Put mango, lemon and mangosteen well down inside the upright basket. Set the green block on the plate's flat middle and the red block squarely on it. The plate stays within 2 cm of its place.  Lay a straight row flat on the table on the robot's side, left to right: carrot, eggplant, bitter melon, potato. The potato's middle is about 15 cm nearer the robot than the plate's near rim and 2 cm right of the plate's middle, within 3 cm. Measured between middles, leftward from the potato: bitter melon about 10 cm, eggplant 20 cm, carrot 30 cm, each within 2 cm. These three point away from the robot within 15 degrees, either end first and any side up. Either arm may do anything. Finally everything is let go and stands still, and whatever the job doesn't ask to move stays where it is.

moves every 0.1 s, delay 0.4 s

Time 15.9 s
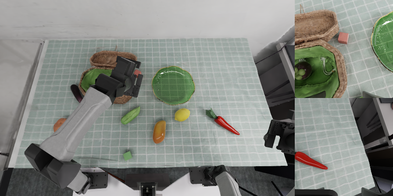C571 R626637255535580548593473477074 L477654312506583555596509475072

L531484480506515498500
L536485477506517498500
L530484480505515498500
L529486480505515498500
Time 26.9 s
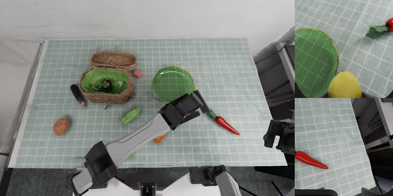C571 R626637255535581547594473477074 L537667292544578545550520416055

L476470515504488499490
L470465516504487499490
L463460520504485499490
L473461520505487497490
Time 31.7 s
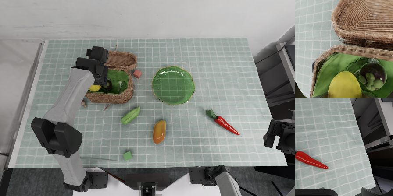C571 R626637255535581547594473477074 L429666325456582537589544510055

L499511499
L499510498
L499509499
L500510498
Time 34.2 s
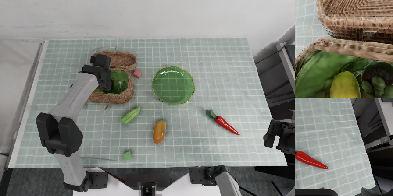C571 R626637255535581547594473477074 L429675324455582535589545510074

L507425488505505496500
L493443481499507496500
L486462477495510496500
L477482471489514496500
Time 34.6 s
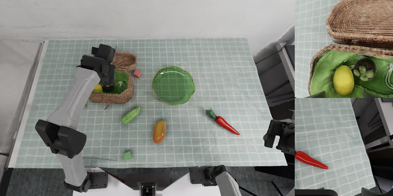C571 R626637255535581547594473477074 L437657323457581540590543509074

L470485468488515495500
L474483470491515495500
L476485470492516493500
L476489469491517492500
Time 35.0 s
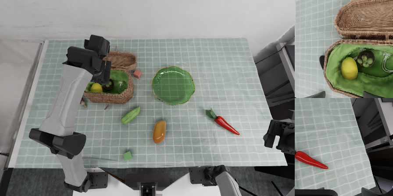C571 R626637255535581547594473477074 L436644318461584537591541502074

L478490472492516492500
L476492473493516491500
L476494471493516490500
L474495470493516489500
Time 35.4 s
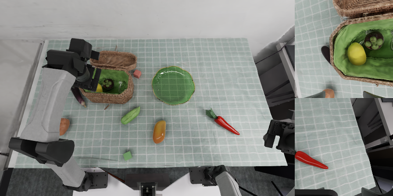C571 R626637255535581547594473477074 L425644308469591528593535488074

L474495470495514488500
L475496469497514488500
L476497469497513487500
L485494478500512490500
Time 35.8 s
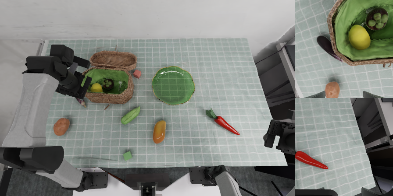C571 R626637255535581547594473477074 L415647299481596519594524475074

L485496479502511490500
L482498476503510489500
L478499474504509487500
L482496482506507491500
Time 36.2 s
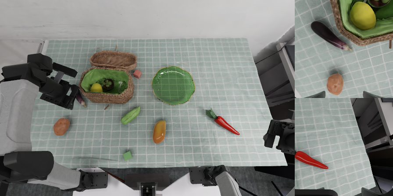C571 R626637255535581547594473477074 L404650289494599512594510468074

L484498484508507491500
L484501483510507491500
L479504479511506489500
L483500485510505493500
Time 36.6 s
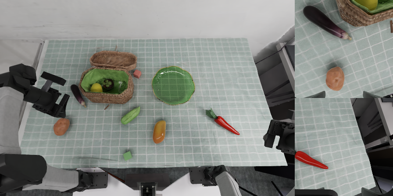C571 R626637255535581547594473477074 L396654281507599509594497465074

L485501487512505494500
L486502489514505495500
L486502487514504495500
L486500489513503497500
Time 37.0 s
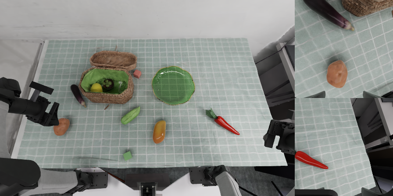C571 R626637255535581547594473477074 L388658273518598513593488465074

L491497493511504498500
L498497500509505500500
L503498505508505501500
L506498506506504502500
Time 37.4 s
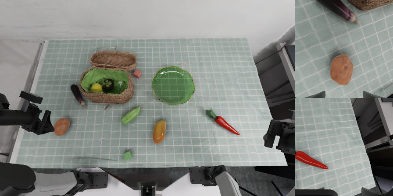C571 R626637255535581547594473477074 L383663267525595521592483466074

L506497505505503502500
L505496504505502502500
L505496505504502502500
L506496505504502503500
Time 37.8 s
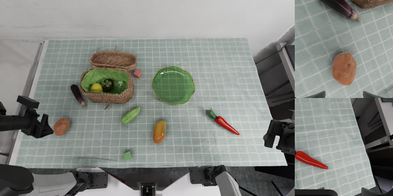C571 R626637255535581547594473477074 L381667266528593525592483464074

L506494506504502503500
L506492504504502502500
L504489504504502502500
L503488504504502502500
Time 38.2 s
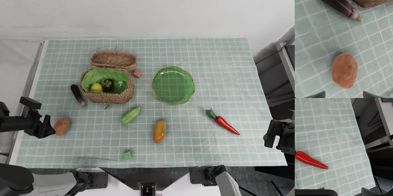C571 R626637255535581547594473477074 L381670266528592526592483464074

L503488504504502503500
L503488504504502503500
L503490503503501502500
L502494502
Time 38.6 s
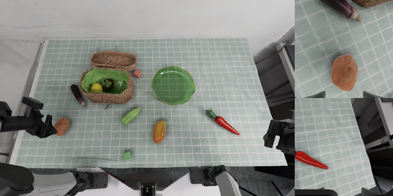C571 R626637255535581547594473477074 L382671266528592526591483463074

L501498501
hold
hold
hold
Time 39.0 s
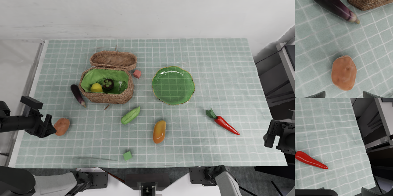C571 R626637255535581547594473477074 L382668267526592528591486462074

hold
L504512504
L508525507
L513535507
L516538504498499497500
L513533503497498497500
L511530501497498497500
L508523498496498497500
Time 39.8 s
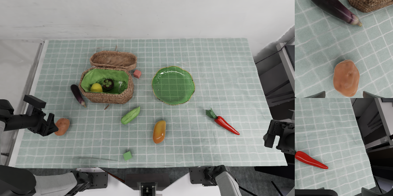C571 R626637255535581547594473477074 L383672270524592531591489460074

L506518495495498496500
L503513496496499497500
L502512496497499498500
L502512496497499498500
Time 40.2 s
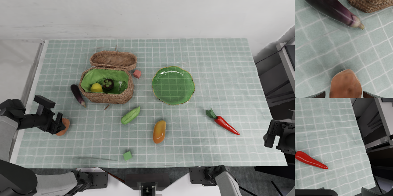C571 R626637255535581547594473477074 L386679273524592532591490460074

L502512496497499498500
L502510496497500498500
L501506498
L500502499499500500460
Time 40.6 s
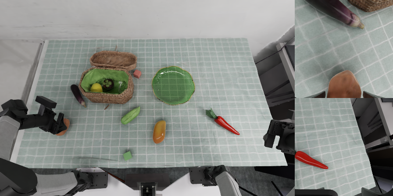C571 R626637255535581547594473477074 L387681273524592532592489461074

L499501500500500500460
L499500500500500500460
L499500500500500500460
L500500500500500500460
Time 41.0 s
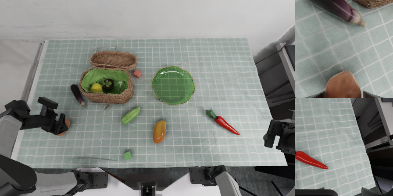C571 R626637255535581547594473477074 L388683272526592529591486462068

L499500500500500500460
L496488505502500502490
L492476511505500504490
L500458508503500502490
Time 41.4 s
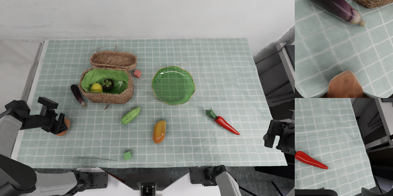C571 R626637255535581547594473477074 L388683272526592529591486462060

L508443506500500500490
L506452508
L500467512506500504490
L497480508506499504490
L498484505504499503490
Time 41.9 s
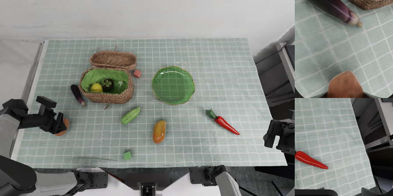C571 R626637255535581547594473477074 L389679271528592526591483462060

L499483504504500503490
L498483504504500503490
L498485505504500503490
L498490504503500502490
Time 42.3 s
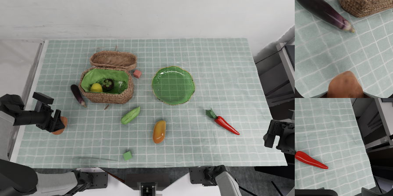C571 R626637255535581547594473477074 L390672272529592526591483462060

L499496501
hold
hold
hold
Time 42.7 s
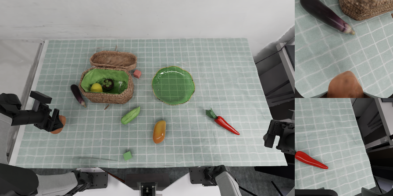C571 R626637255535581547594473477074 L389669273526592529591486462060

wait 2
L513497499498500500490
L526494497497499501490
L538491496495499502490
L542492491494498502490
L543497486491497501490
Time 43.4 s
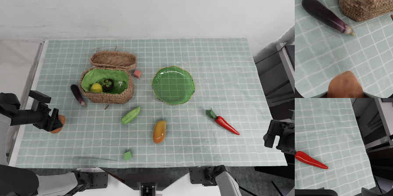C571 R626637255535581547594473477074 L390668274526592529591486462060

L529504485491496500490
L528504485491496501490
L531502485491497502490
L540500485491498503490
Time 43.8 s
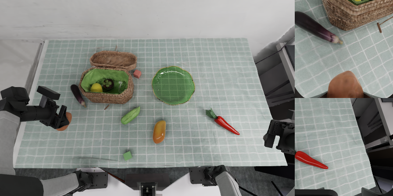C571 R626637255535581547594473477074 L401663276525593529590488459060

L529502487493498503490
L527503486493497503490
L530503485493497504490
L538502485493499504490
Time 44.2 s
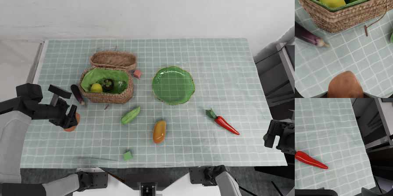C571 R626637255535581547594473477074 L413661275524594523590487459060

L527503486494498503490
L525503487494497503490
L528502488495498504490
L537500489495499505490
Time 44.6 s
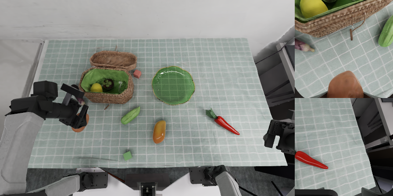C571 R626637255535581547594473477074 L424658274522595520589488457060

L526500492497498504490
L525498495499497504490
L529498497500497504490
L537497497500498504490
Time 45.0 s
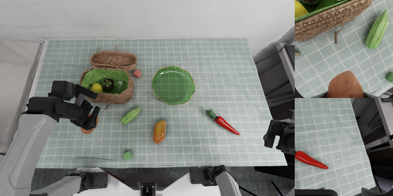C571 R626637255535581547594473477074 L436657271521597516588489455060

L527499499499497503490
L526502500499495504490
L529505500499495505490
L538506498499496505490
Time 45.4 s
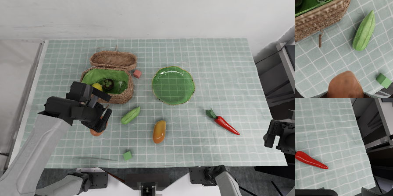C571 R626637255535581547594473477074 L447656269518597514588490453060

L527505500499496504490
L527506502500494503490
L531507502500494503490
L540508501501494503490
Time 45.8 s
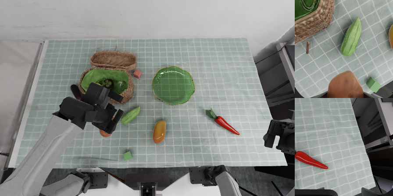C571 R626637255535581547594473477074 L458654268517597515587493452060

L530508502501494503490
L529509502501492503490
L533509503502491502490
L541511502502492502490
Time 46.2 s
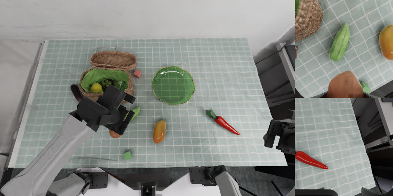C571 R626637255535581547594473477074 L469654267515598516588494453060

L530511502501493502490
L530511503501491502490
L534512503502490501490
L542513502503490500490
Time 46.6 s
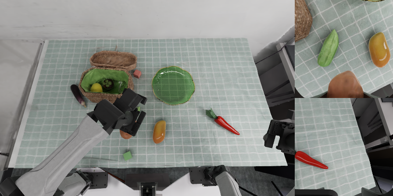C571 R626637255535581547594473477074 L481654266514597518590495456060

L530513501502492501490
L530514502502490501490
L534514503502489500490
L542516502503488500490
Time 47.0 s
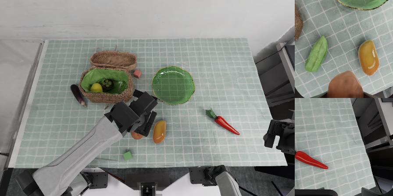C571 R626637255535581547594473477074 L492655266513597521592496461060

L531516501501490501490
L531516502502489500490
L535516504502488499490
L542518502503487498490
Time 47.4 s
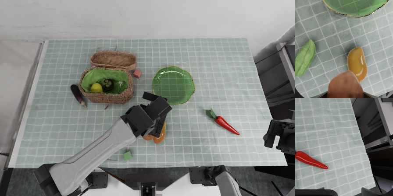C571 R626637255535581547594473477074 L503656265513596524594495467060

L531518501502490499490
L530520501502489499490
L534521503502487499490
L542523503503486498490
